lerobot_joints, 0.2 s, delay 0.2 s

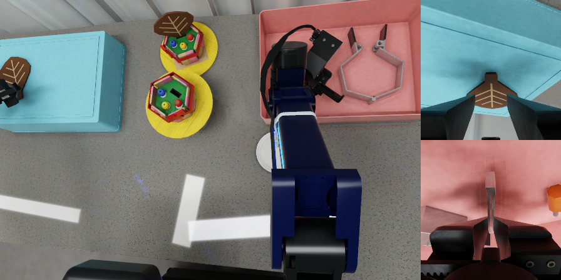R joints 1 150 100 -2 28 29, 584 -307 23, 53 -43 -73, 62 78 0, 6. L joints 18 127 88 -16 0 -1, 514 422 136, 53 18 -83, -33 95 -1, 39. Camera 322 -210 726, 13 21 -97, 3 -98 -21
{"right_j1.pos": 0.5, "right_j2.pos": 149.6, "right_j3.pos": 100.2, "right_j4.pos": -2.0, "right_j5.pos": 28.2, "right_j6.pos": 29.3, "right_grip.pos": 7, "left_j1.pos": 18.0, "left_j2.pos": 126.8, "left_j3.pos": 87.8, "left_j4.pos": -15.7, "left_j5.pos": 0.4, "left_j6.pos": -0.7, "left_grip.pos": 47}

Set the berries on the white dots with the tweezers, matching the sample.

{"right_j1.pos": 0.5, "right_j2.pos": 149.3, "right_j3.pos": 100.0, "right_j4.pos": -1.7, "right_j5.pos": 28.2, "right_j6.pos": 29.3, "right_grip.pos": 41, "left_j1.pos": 17.6, "left_j2.pos": 128.7, "left_j3.pos": 86.5, "left_j4.pos": -12.6, "left_j5.pos": -0.7, "left_j6.pos": -2.3, "left_grip.pos": 47}
